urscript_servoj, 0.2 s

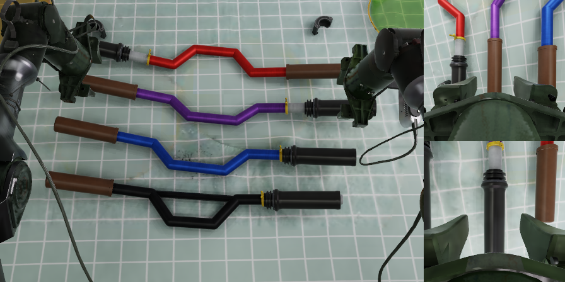R joints 4 116 -94 7 61 95, 448 -246 98, 21 10 -97, 98 -7 20, 59. L joints -5 127 -115 -10 69 -82, 502 228 94, 22 -15 -96, -96 16 -25, 59. Camera 0 8 858, 43 -1 -90, -1 -100 1
servoj([0.0768, 2.0201, -1.6434, 0.1164, 1.0711, 1.6517]) # right
rq_move(103) # right
servoj([-0.0868, 2.2211, -2.0000, -0.1728, 1.2006, -1.4266]) # left
rq_move(104) # left

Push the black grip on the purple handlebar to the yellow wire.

servoj([0.0802, 2.0402, -1.6237, 0.1167, 1.0312, 1.6499]) # right
rq_move(102) # right
servoj([-0.0920, 2.2399, -1.9841, -0.1748, 1.1635, -1.4255]) # left
rq_move(103) # left
